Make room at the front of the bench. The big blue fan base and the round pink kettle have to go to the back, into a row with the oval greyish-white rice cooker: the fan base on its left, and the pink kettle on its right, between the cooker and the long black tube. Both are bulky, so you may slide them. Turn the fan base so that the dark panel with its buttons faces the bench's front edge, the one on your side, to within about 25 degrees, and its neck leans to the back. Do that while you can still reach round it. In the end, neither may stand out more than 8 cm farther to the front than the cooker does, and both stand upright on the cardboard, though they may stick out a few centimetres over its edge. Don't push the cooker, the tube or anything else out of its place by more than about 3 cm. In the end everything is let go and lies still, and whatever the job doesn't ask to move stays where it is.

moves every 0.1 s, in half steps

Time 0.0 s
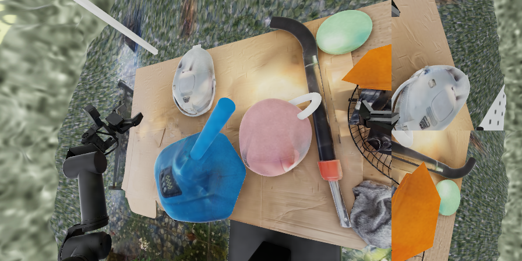C556 R533631288486559579598500517106e509595167 L342625311535556575588506454107e344587187

R496500500500494498500 L504498498
R490498501498486494500 L510498493498502500500
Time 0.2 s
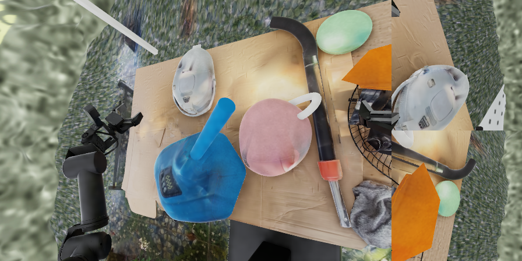C556 R533630288485560579598499520106e511595167 L342625311536556575588506453107e344587187

R480500501495472488491e570482494 L521498485496506500500
R472500502493460482491e590474499 L531496478496508502500
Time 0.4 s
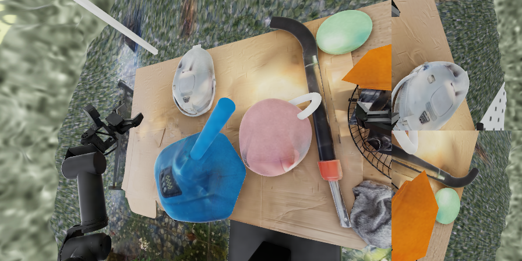C556 R531630289480561577596497527105e515594167 L344624310537556574588506452107e344587187

R474502500491454479486 L542492469494512502500
R470500502493454480491 L552492463492516502500
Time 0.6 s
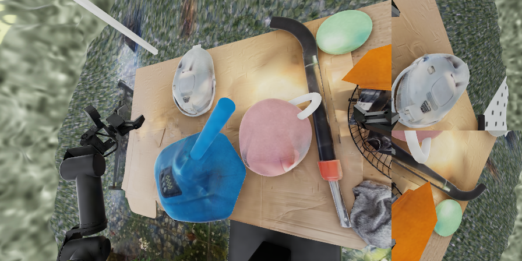C556 R527630288471566569588490547094e526590168 L349623307540558571585505447107e343586184

R470498504493454480488 L560488458492518504500
R470498504493454480492 L567488454490518505500
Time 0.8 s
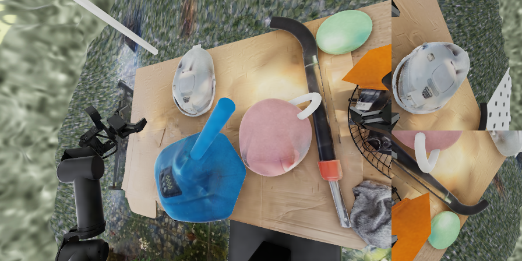C556 R524630288464570562578486561087e533587170 L356621302544560566581505442107e342585182

R470496506495454478487 L569488452490518505500
R472498504493454478491 L569488452490520505500
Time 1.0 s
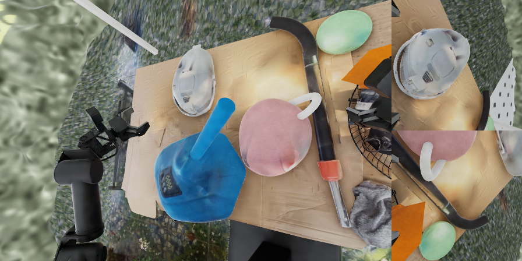C556 R521630288460574554565482574080e538584174 L363619298547563561577504436107e341585180

R470498504493454480487 L569490452490520505500
R472496506493454480492 L567492452490520505500
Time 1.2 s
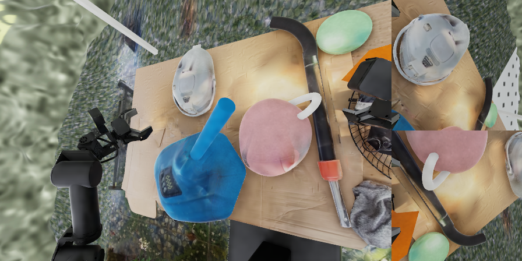C556 R518630288456578544550481584073e542581179 L370618293551566556572503431107e340584179

R472496506493454480488 L569498450490520505500
R472494508495454480491 L567500452492520504500
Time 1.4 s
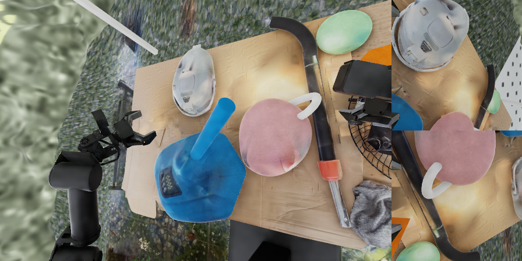C556 R514630288455583534534480592066e545578184 L377617289554568550567502426107e339583178

R472498508495454480487 L565504452490522505500
R472502508495454480491 L563508452490520505500
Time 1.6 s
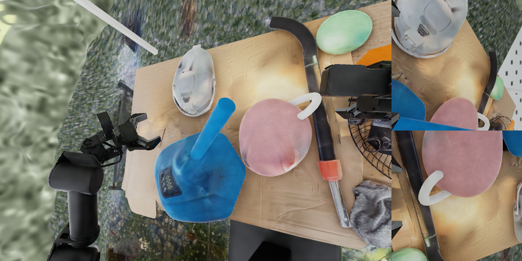C556 R511630289456586525516480597058e546576190 L384618284556570544561500421107e338582178

R472510508493454480491 L561510452490520505500
R472514508493454480495 L563512450490520505500
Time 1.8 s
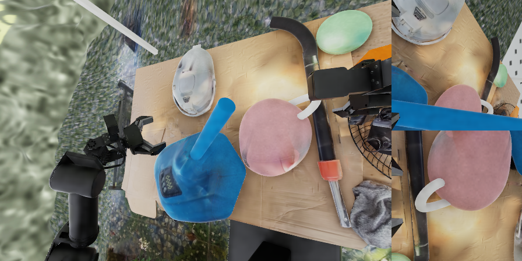C556 R509632289459590515498483599053e546574196 L390619279558572537556498417107e337581179

R470520508495454480494 L561514452490520505500
R468524508495454482500 L561514454492522504500
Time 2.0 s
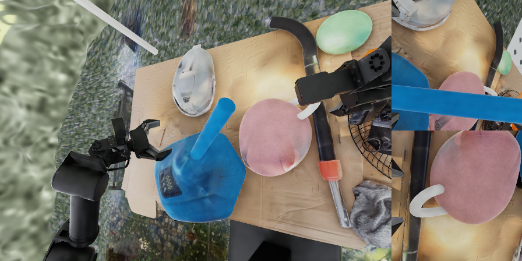C556 R506634289464593507481486597050e544573202 L397620274560574531549496413107e336581180

R468528508493454482494 L558514458492520504500
R468528508493456480500 L554514459492518504500
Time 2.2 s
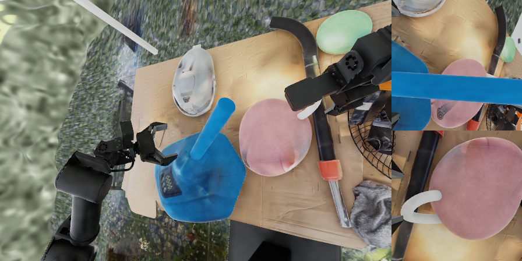C556 R503638289470595498464490593047e540572209 L403622270561576525543494410107e335580182

R470528508493456480494 L544510467494514502500
R470526508493456482500 L537508474494512502500
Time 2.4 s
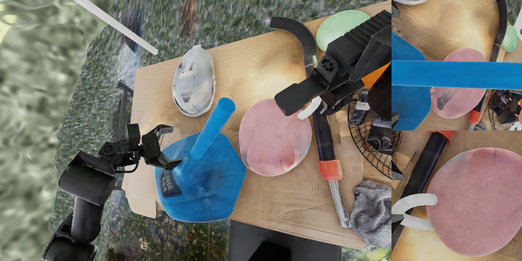C556 R500641289477597491449496586044e536570215 L407623266561577520539493408107e335580183

R478518507495468488500 L523506485496508502500
R484510507498480492500 L513502491
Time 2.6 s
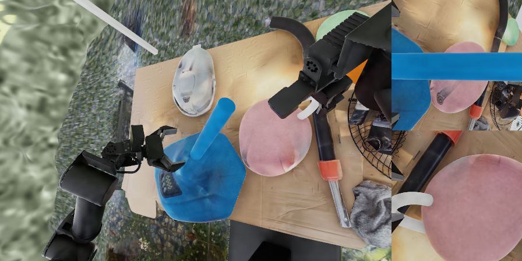C556 R498642290481597488441498581042e533569219 L409623265561577518537492407107e335580185

R496506504500492494500 L504502496
R496502502
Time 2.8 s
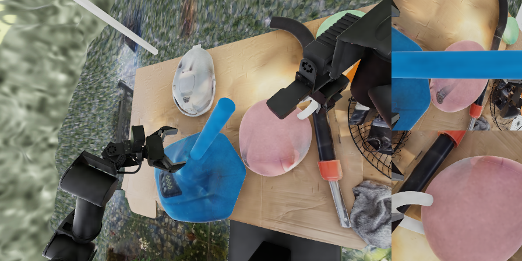C556 R498643290484598487438500579042e531569221 L410623265561577518537492407107e335580185

hold
hold
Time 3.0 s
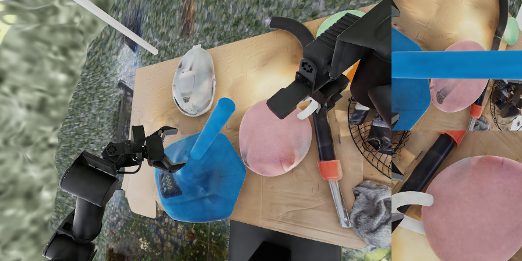C556 R498643290484598487439500579042e531569221 L410623265561577518537492407107e335581185

hold
R496508500 L504508502
R494518500 L510514503502500502500
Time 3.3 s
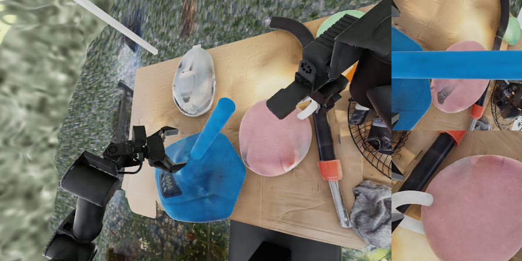C556 R498643290484598487439500579042e531569221 L410624264561577518537492407107e335581185

R494530498500498502500 L525526509504498502492
R494538498 L535536512504498502492
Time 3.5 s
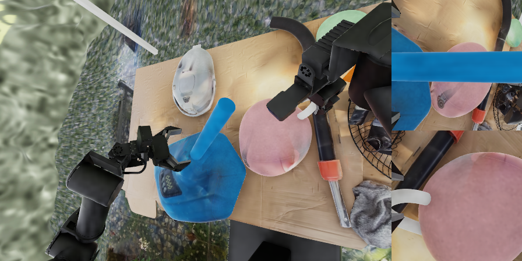C556 R497647290483598488438499578042e529569222 L412628266559578520539494408103e338582185

R494538496 L543542511504498500488
R494534496 L545544515506498500492
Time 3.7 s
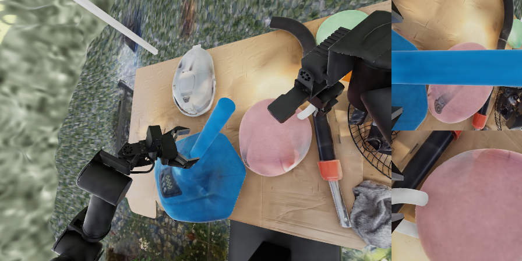C556 R496651290483598488438499578042e528570222 L416633267558578522540496408096e341584186

R494532494 L545544513506498502490
R494532494 L543540511506496502493
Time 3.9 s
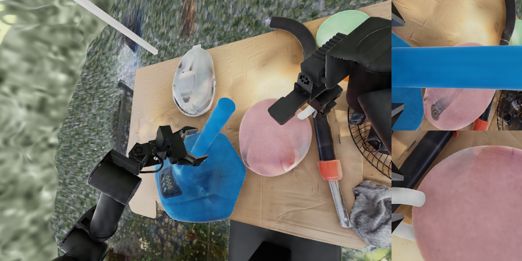C556 R496655289483598488438499578042e526570223 L419638268557579524541498409091e344586186

R494528494 L535526508504498500494
R496524496 L524518505
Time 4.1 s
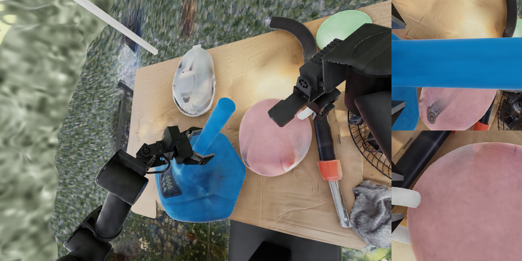C556 R495657289483598487438499578042e525571223 L422641268556579525542499409087e346588187

R498512500498500500460 L512506507504500498460
R500504500498500500460 L506500506504500498460
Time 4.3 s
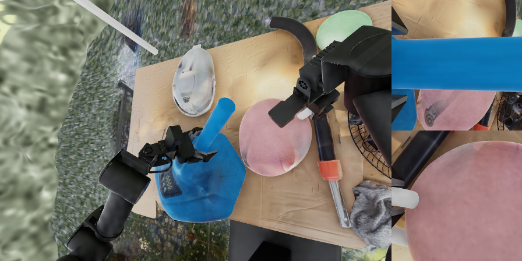C556 R495659288483598487438500578027e524571224 L423641269556578526542500409066e347588187

R500500502500500500471 L504498502502500500460
R500500502500500500476 L502498502500500500460
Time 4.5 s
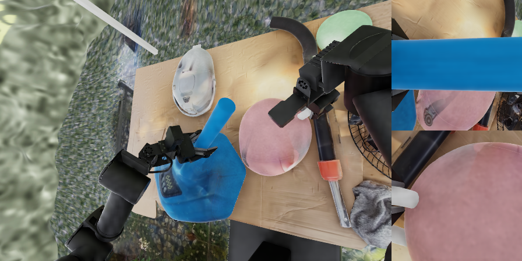C556 R495659288484598486437500578025e523571224 L423641269556578526542500409050e347588187

R500500502500500500476 L502498500500500500460
R500498502500500500476 L502498500500502500460
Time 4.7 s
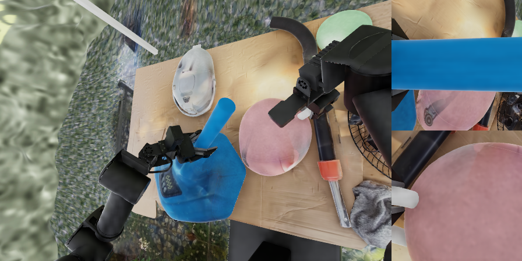C556 R495659288484598486437500578025e523570224 L423641269556578526542500409050e347588187

L502498500500502500460
hold
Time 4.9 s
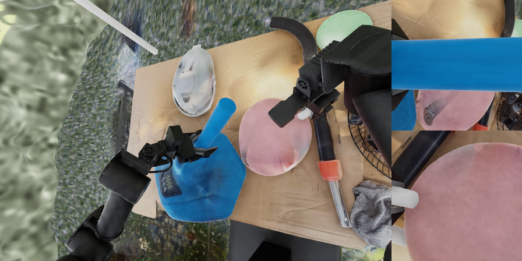C556 R495659288484598486437500578025e523570224 L423641269556578526542500409050e347588187

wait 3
L494494500500500498490
L488486501502498496490
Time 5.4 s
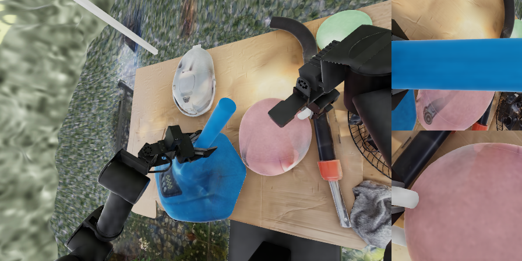C556 R495658288484598486437500578025e523570224 L423640269557578526542500409047e347588186

R498494500502502498490 L470478506504496496460
R494486500 L456474509502494496460
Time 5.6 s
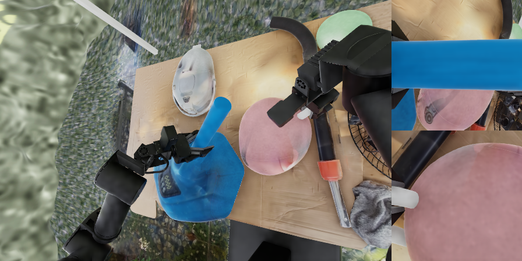C556 R495658288485598487438501578025e524571223 L420638270558577528544499410046e345587185

R484476505504510496490 L435474518502490496460
R475468512506520494490 L421476525504488496460
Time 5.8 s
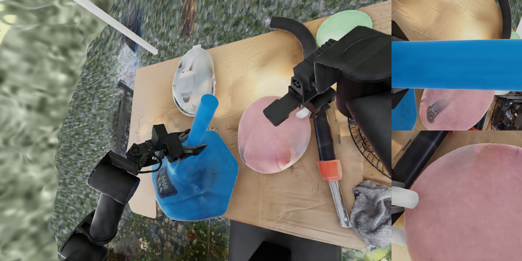C556 R494655289487599488442502582024e525572222 L413636272558576530547499412046e343586182

R465474522506532496490 L410482529504486498490
R464486530504542500490 L408486532502484500490
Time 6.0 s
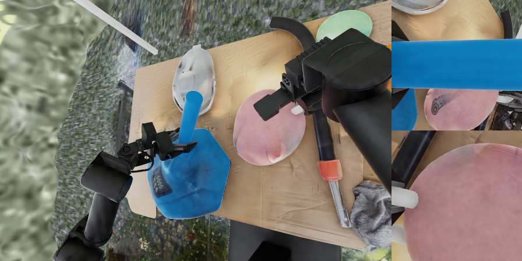C556 R491653292488599492454502589024e525574220 L404635274557575534552499415046e341584180

R462492534502548502490 L406490534502482500490
R464494534500548502490 L406490536502484500490
